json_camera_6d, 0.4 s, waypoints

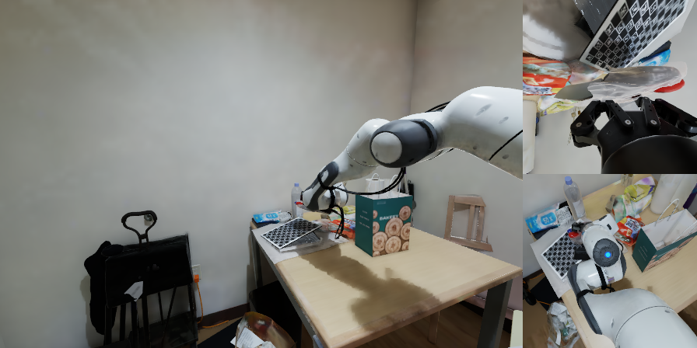R 272 174 1036, -8 56 83, -94 -31 12, 52. Camera 520, -4 -99 -15
{"arm": {"position": [0.272, 0.174, 1.036], "rotation": [-0.325, 0.769, -0.550, -0.942, -0.313, 0.119], "gripper": 0.052}}

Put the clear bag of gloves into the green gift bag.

{"arm": {"position": [0.298, 0.139, 0.989], "rotation": [-0.666, 0.567, -0.486, -0.746, -0.526, 0.408], "gripper": 0.012}}
